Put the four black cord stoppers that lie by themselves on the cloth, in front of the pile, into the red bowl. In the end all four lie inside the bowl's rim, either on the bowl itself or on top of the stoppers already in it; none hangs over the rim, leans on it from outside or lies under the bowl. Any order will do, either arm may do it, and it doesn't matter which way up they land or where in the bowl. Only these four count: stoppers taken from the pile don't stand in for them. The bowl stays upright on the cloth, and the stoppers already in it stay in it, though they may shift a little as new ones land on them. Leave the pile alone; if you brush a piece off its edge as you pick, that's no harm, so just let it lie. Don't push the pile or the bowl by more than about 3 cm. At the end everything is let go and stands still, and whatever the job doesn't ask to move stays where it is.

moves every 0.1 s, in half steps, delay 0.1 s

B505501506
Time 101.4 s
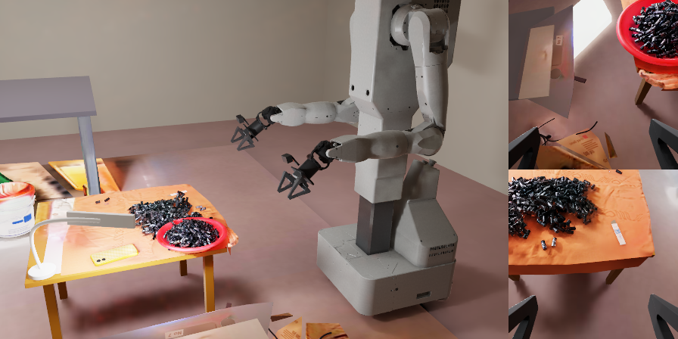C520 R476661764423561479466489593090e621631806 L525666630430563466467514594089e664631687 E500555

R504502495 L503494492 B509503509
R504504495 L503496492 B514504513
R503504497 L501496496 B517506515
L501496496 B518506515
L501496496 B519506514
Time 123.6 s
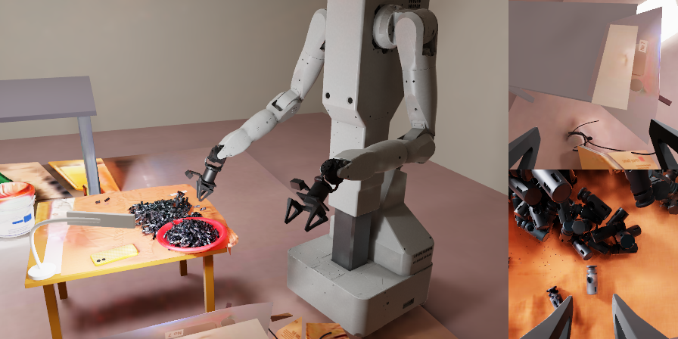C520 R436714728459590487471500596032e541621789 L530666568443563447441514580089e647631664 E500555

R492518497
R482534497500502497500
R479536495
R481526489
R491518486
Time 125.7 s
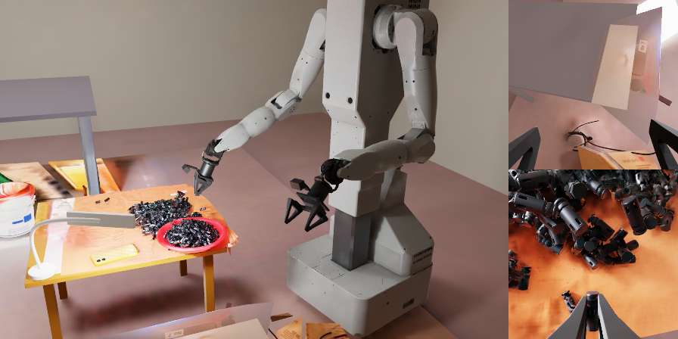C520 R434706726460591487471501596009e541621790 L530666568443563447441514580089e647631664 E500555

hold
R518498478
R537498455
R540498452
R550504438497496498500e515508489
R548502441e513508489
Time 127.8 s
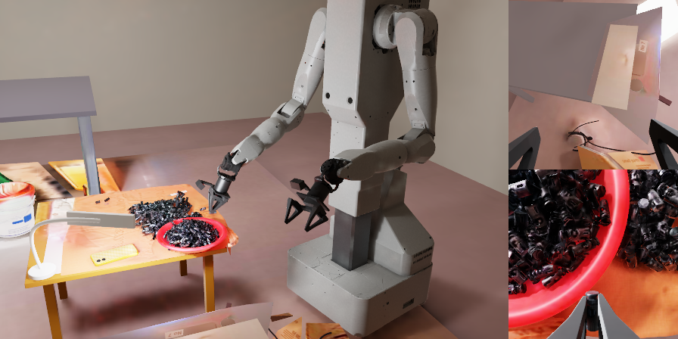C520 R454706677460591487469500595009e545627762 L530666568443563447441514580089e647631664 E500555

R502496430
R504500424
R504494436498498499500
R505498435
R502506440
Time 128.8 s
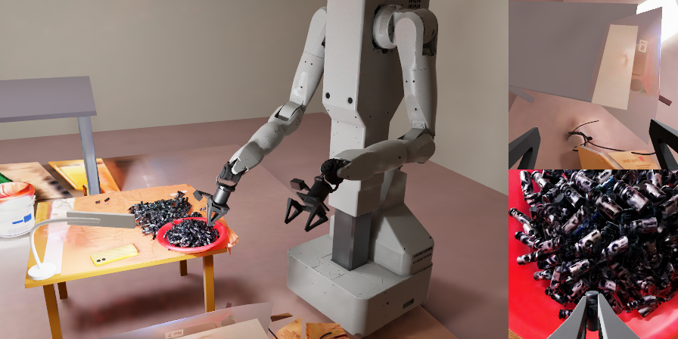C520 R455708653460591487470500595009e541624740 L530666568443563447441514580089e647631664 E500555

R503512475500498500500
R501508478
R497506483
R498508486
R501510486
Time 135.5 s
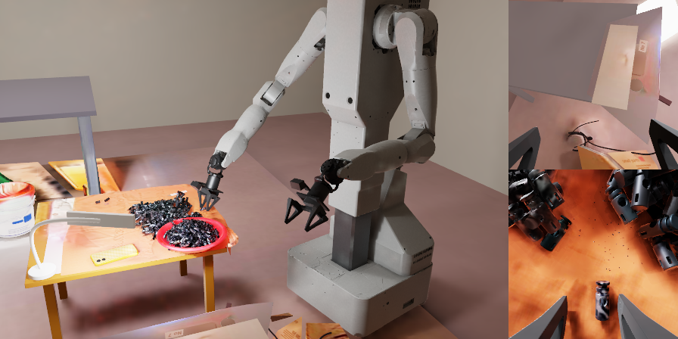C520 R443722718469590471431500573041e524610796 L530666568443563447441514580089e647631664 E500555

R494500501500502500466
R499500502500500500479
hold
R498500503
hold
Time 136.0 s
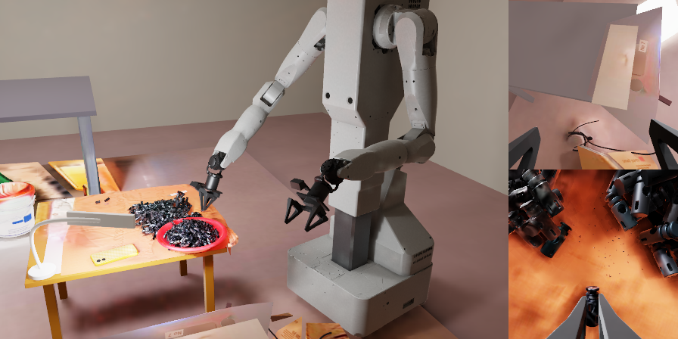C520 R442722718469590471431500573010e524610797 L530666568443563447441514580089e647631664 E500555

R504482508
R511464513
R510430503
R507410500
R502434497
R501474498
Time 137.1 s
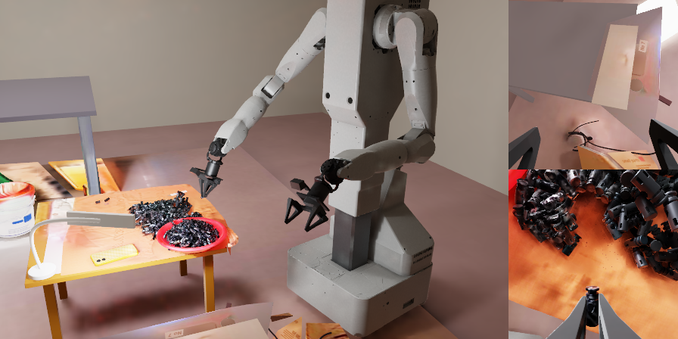C520 R443706718469590470431500572010e524606805 L530666568443563447441514580089e647631664 E500555

hold
R515498476
R530496448
R532496449
R533496437
R527496438
R528496434
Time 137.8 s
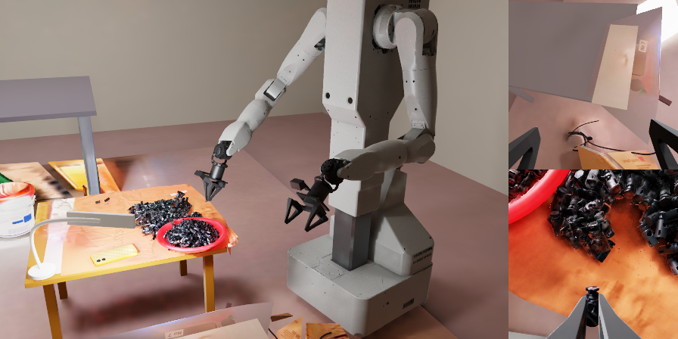C520 R450707708469591472431499573010e527610800 L530666568443563447441514580089e647631664 E500555

R522492425498502499500
R523490413
R521492414
R517494416e490514446
R509498420e487512443
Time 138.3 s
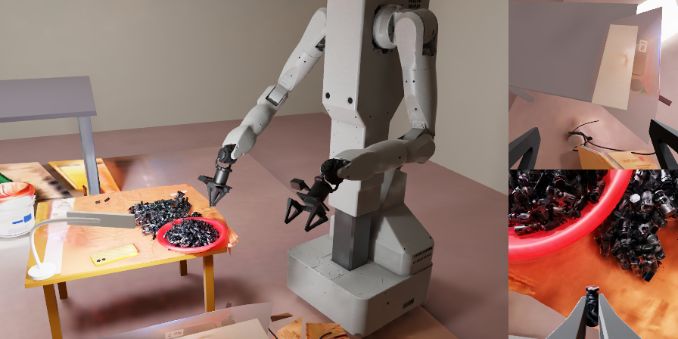C520 R455706691469591472432500573010e528615789 L530666568443563447441514580089e647631664 E500555

R501492420
R495490418
R501492417
R504496424
R507504429
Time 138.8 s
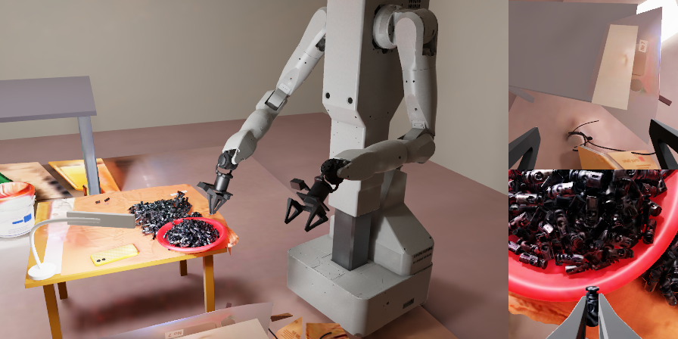C520 R456706673469591471432500574010e526617775 L530666568443563447441514580089e647631664 E500555

R503510438e487500443
R499510447e485498449
R493498465
R490500476
R495510479
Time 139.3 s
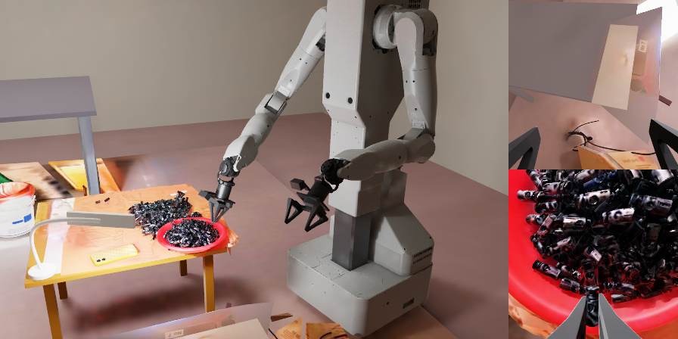C520 R458708662470591471432501573010e525618765 L530666568443563447441514580089e647631664 E500555

R499516482
R499510482
R502506480e490494483
R501504481e486492485
R492504487
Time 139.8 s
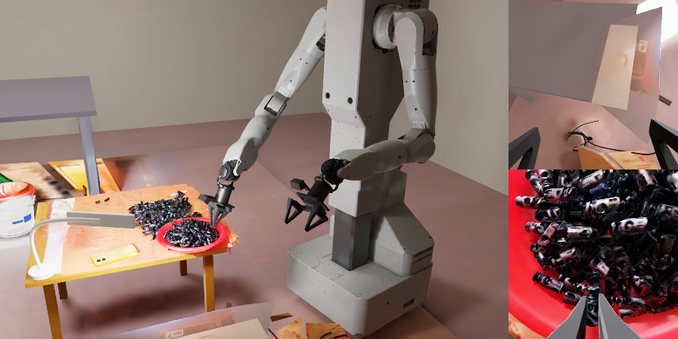C520 R459712659470591472431500573010e525618760 L530666568443563447441514580089e647631664 E500555

R490506490
R493506490
R498502489500502500519
R500498490499500502519
R500496493497500500514
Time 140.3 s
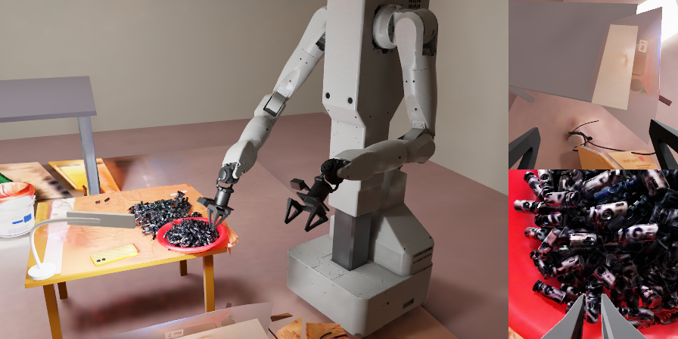C520 R458714658469591472433500574026e524618758 L530666568443563447441514580089e647631664 E500555

R497496498
hold
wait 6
R496478512500498500500
R492456524500496500500
R479456549500484500500
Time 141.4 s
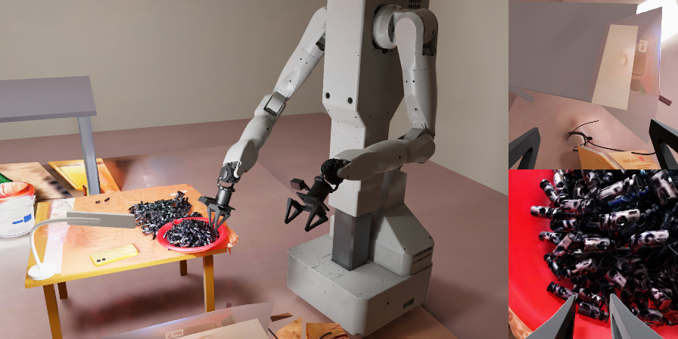C520 R459709656470590469430502572028e523617761 L530666568443563447441514580089e647631664 E500555

R465472576500476503500
R465488576503480502500
R465496576503480502507
R471498570502474501507
R480496555499476502500
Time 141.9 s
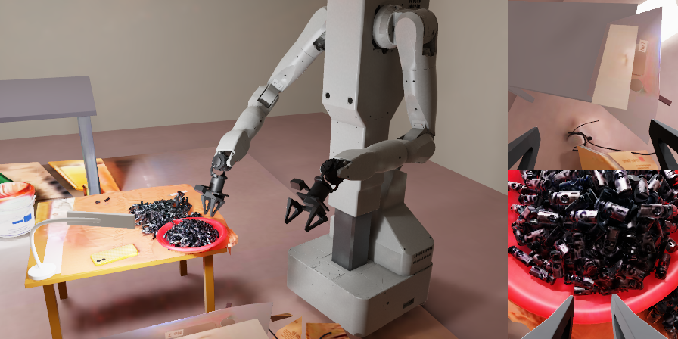C520 R454706672477590464418502557034e515610777 L530666568443563447441514580089e647631664 E500555

R465492561499478504500
R464494570500474503500
R463494565500480503500
R459494567500480503506
R467498570499474502506
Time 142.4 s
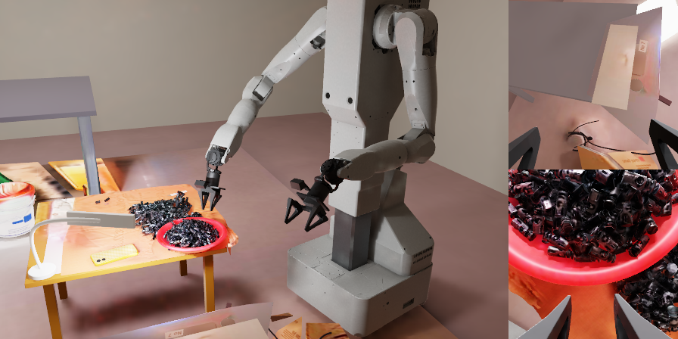C520 R448705686484589458408501539036e508602787 L530666568443563447441514580089e647631664 E500555

R471498560500478503500
R467496563500480503500
R468496568500474503500
R470496562500480503500
R462500569500480503506
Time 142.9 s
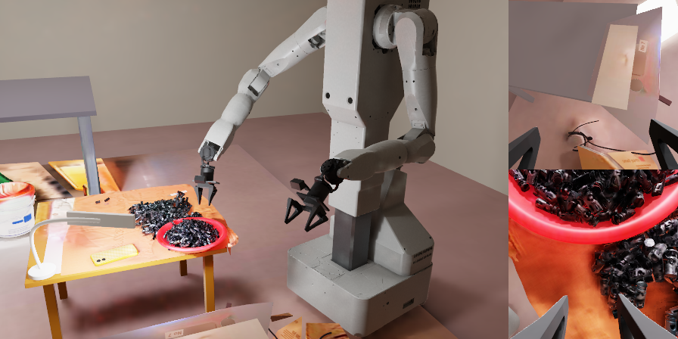C520 R444706699492589455402501517039e504595793 L530666568443563447441514580089e647631664 E500555

R469504567499474502506
R472504556500480503500
R478516544502484501500
R484526533500482500500
R482530531502486501500
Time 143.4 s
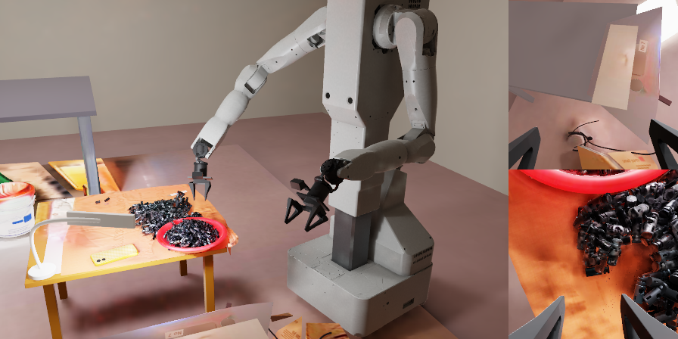C520 R438708713500589454400500499045e502592794 L530666568443563447441514580089e647631664 E500555

R494524501500492500500
R501518481
R503516475
R504514481
R503514490
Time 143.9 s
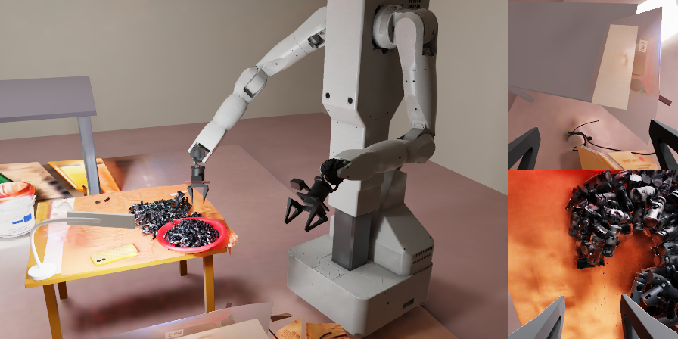C520 R438713711502588453400500496045e502595789 L530666568443563447441514580089e647631664 E500555

R501514491
R500512490
R501510488
R503506490
R501504496
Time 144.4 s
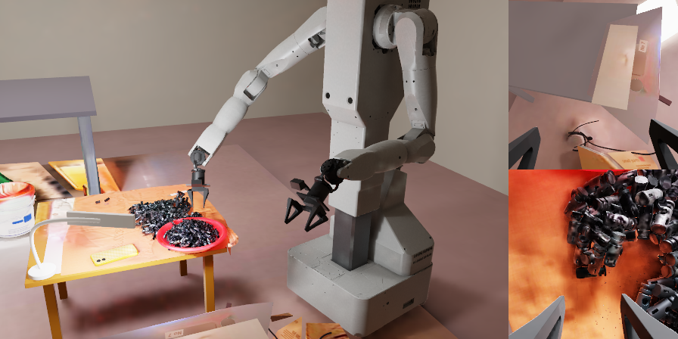C520 R438716709502588453400500496045e502596786 L530666568443563447441514580089e647631664 E500555

hold
hold
hold
hold
R502508494500500500505
R504516488499500502505
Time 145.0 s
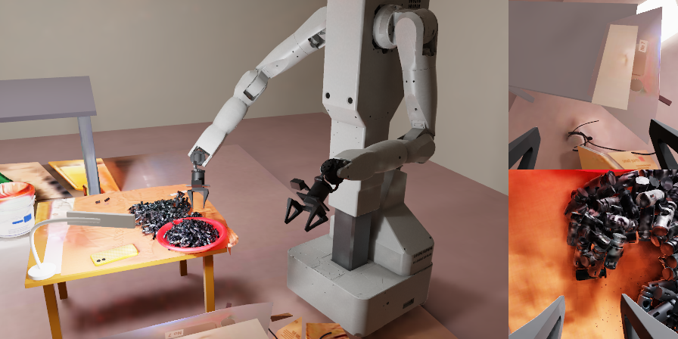C520 R437716709502589454400500496046e502597784 L530666568443563447441514580089e647631664 E500555

R505520484
R507518483
R505512489
R501510491
R499510492
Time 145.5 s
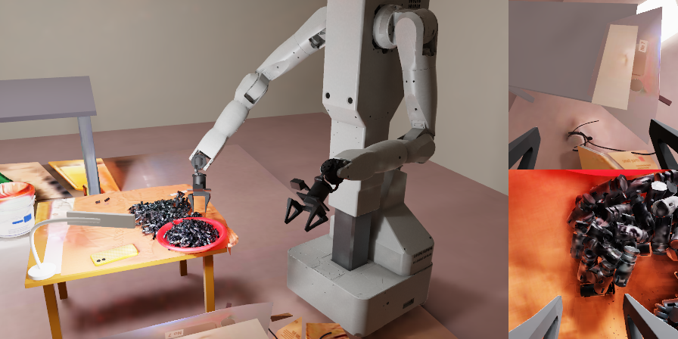C520 R439720706502588453400500495049e503599780 L530666568443563447441514580089e647631664 E500555

R499510492
R501506488
R500504490
R498502496
hold
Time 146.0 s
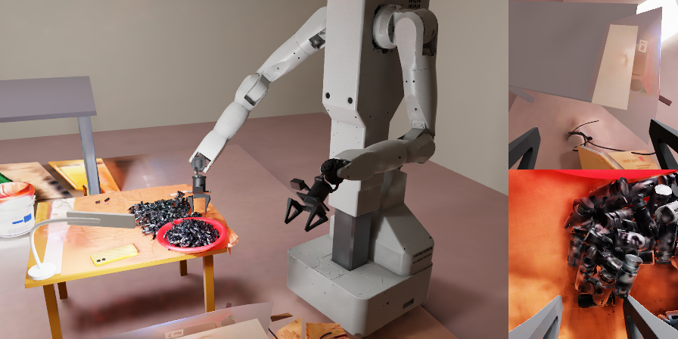C520 R439721705502588453400500495049e504600778 L530666568443563447441514580089e647631664 E500555

hold
hold
R500500500500500500470
R500500500500500500470
R501500498498500499482
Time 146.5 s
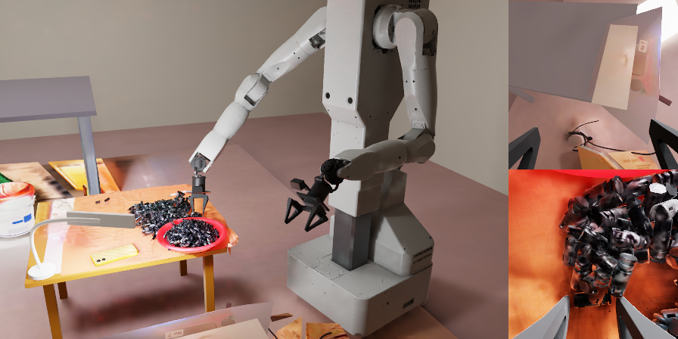C520 R438721705501588453400499496028e504600777 L530666568443563447441514580089e647631664 E500555

R500500500500500500492
R500500500500500500492
R500500500500500500492
R498498513
R498496526
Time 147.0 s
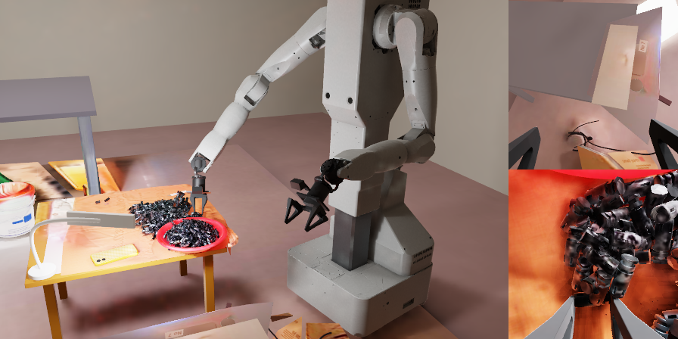C520 R438721705501588453400499495028e503600779 L530666568443563447441514580089e647631664 E500555

R498480523
R498466520
R505442521
R507450515
R511432515
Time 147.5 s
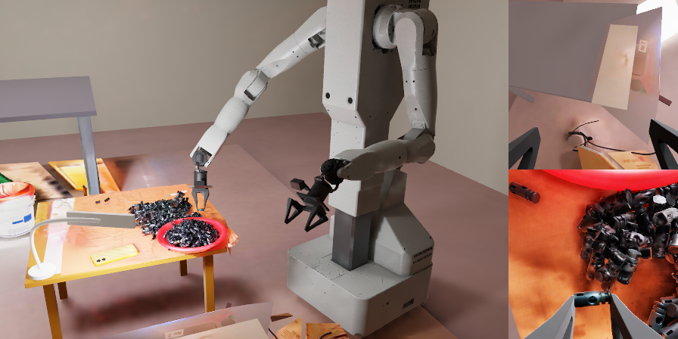C520 R441712706503588452400500493028e502596787 L530666568443563447441514580089e647631664 E500555

R503458520
R509476504
R492500514
hold
hold
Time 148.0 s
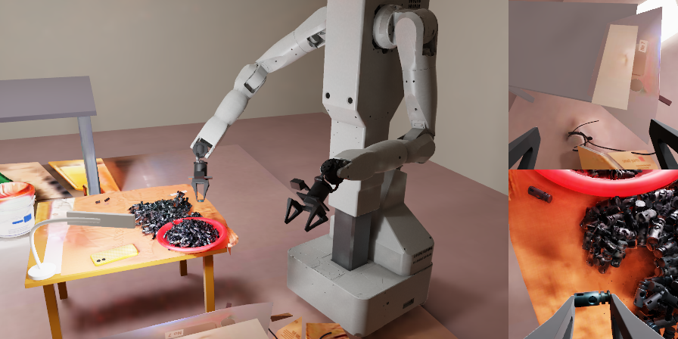C520 R440706709502588453400499495028e501591795 L530666568443563447441514580089e647631664 E500555

hold
R527498483501504498490
R551496468500508500490
R548498471498506499490
R541500468500506497490
R533500457501510498490
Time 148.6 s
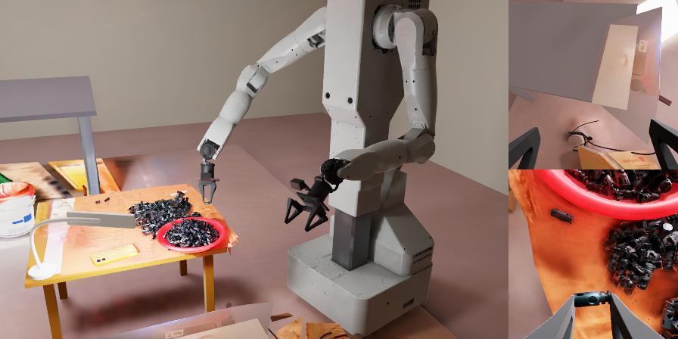C520 R450707703501588453400500499028e503593796 L530666568443563447441514580089e647631664 E500555

R537492443500510500490
R531494433500508500490
R526496420498508499490
R520498418497508500490
R513498421497508500490e515534452
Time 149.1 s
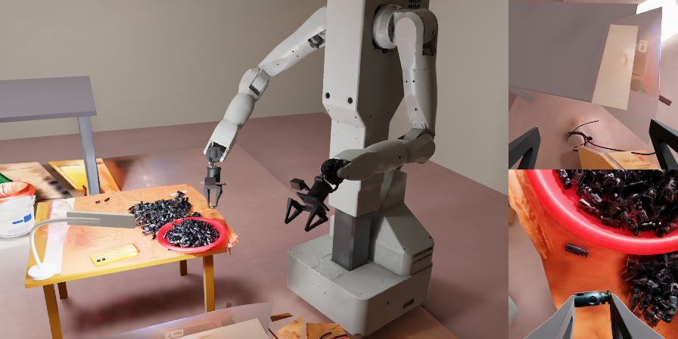C520 R456706688496589454400500508028e505597790 L530666568443563447441514580089e647631664 E500555

R503498421498510499490e514534446
R500500421500510500490
R505504422500510500490
R505498418498510499490
R501498420498510499490
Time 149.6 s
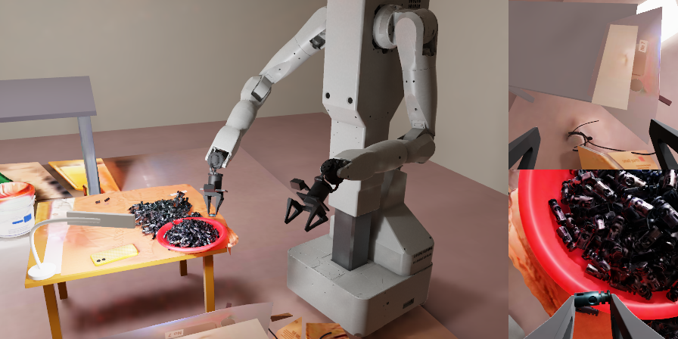C520 R457707671493589454401500516028e507604777 L530666568443563447441514580089e647631664 E500555

R495494418499510502490
R494494416499510502490
R501496424498508499490
R503504428498508499490
R500510438500508500490
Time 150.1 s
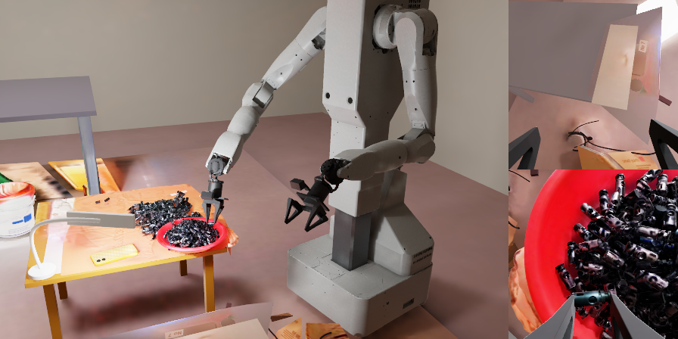C520 R457707653489588454403500524028e510608762 L530666568443563447441514580089e647631664 E500555

R498512449500508500490
R500504466
R498506476
R496512482
R492514484
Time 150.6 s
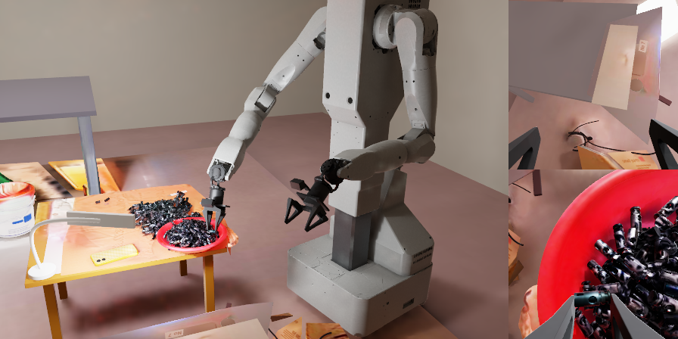C520 R458710644488588455404501528028e512609752 L530666568443563447441514580089e647631664 E500555

R495510484
R495506486
R502506484
R502508484
R498510486
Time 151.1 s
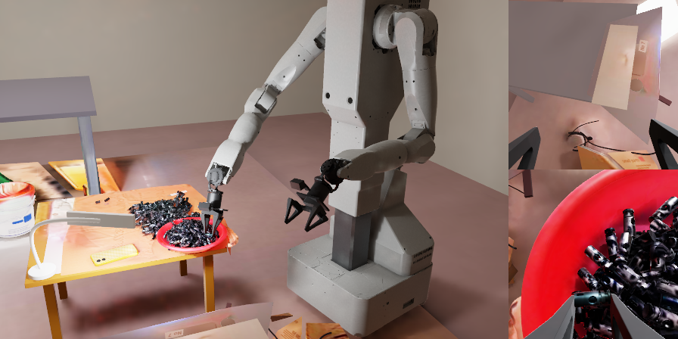C520 R456712642487588455404500529028e513609747 L530666568443563447441514580089e647631664 E500555

R498508489
R497502493500500500517
R501502498500500500517
R500500500500500500513
hold
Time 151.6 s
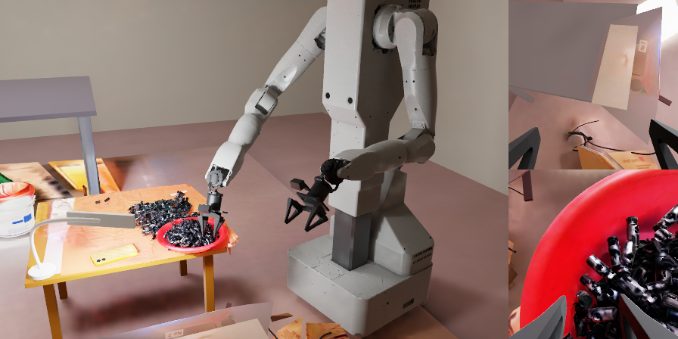C520 R456713641487588455404500529043e513609744 L530666568443563447441514580089e647631664 E500555

hold
hold
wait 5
R500470500
R500440500
R511406498500500500509
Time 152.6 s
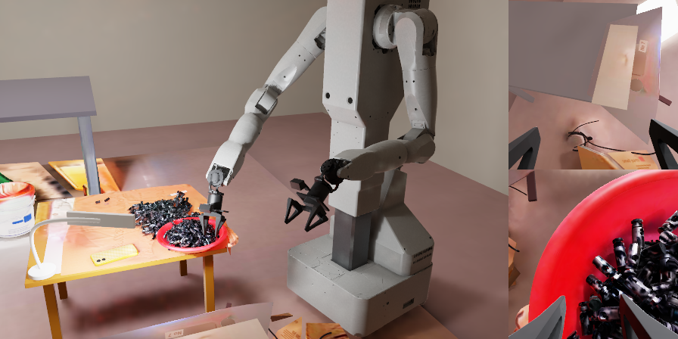C520 R459708638489588454404502527043e512609748 L530666568443563447441514580089e647631664 E500555

R507396515500502503509
R516398522499500502513
R529408521500500500509
R524452518501500498505
R515490511
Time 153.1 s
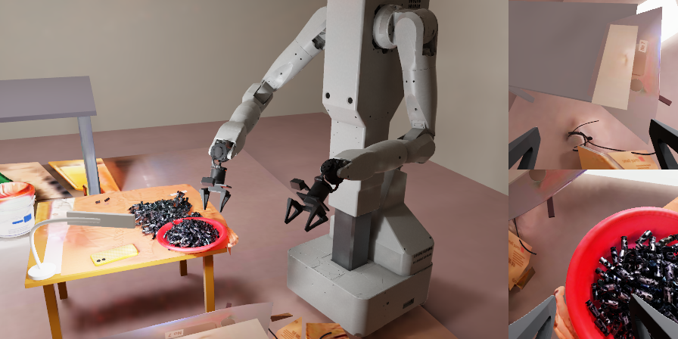C520 R461684641487588454404500528059e508607761 L530666568443563447441514580089e647631664 E500555

R501508508
R503504502
hold
hold
hold
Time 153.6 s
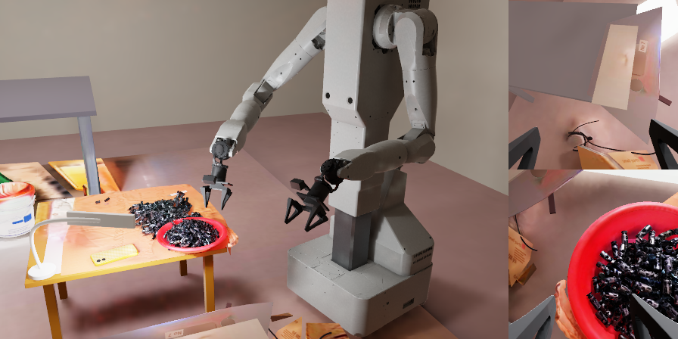C520 R461685642487588455404500529059e508607763 L530666568443563447441514580089e647631664 E500555

hold
hold
hold
hold
hold
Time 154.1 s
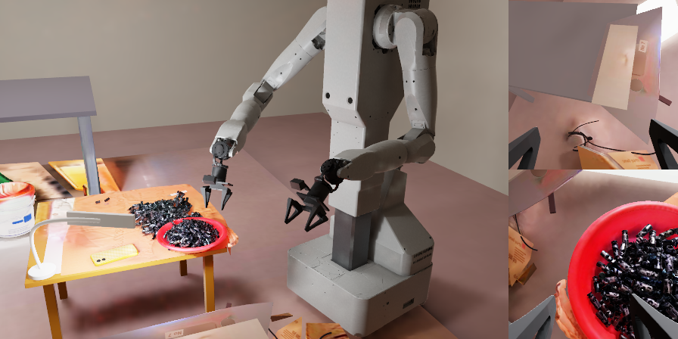C520 R461685643487588455404500529059e508607763 L530666568443563447441514580089e647631664 E500555

hold
hold
hold
hold
hold
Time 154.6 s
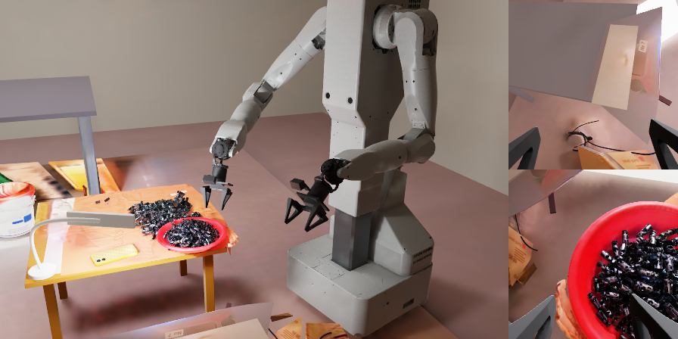C520 R461685643487588455404500529059e508607763 L530666568443563447441514580089e647631664 E500555

done
